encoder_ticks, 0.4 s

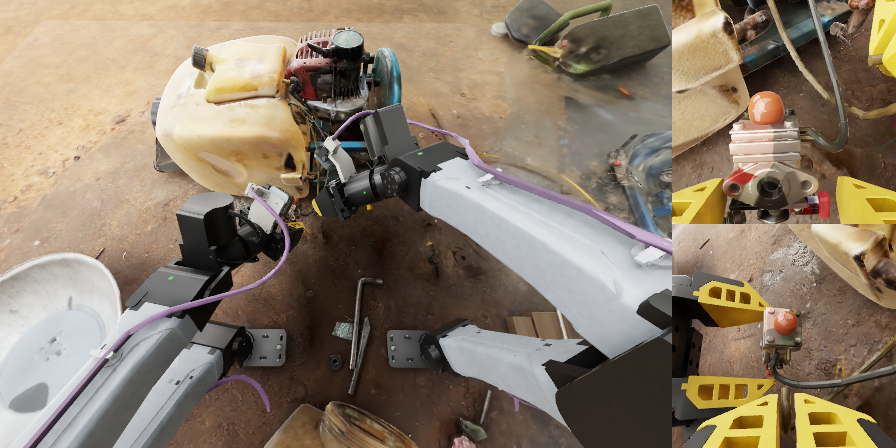R joints 24 87 59 -32 -45 -6, 272 38 160, 5 79 -61, 70 -46 -55, 4. L joints -10 49 21 -11 20 15, 257 109 118, 67 -46 -58, -57 -82 -1, 52. Camera 57 2 557, 39 0 -92, 1 -100 0
2317,3039,2724,1689,1536,1975,4,1934,2600,2292,1922,2271,2221,52

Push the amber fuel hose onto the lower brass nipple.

2329,3039,2727,1697,1541,1996,0,1926,2572,2296,1970,2274,2212,41
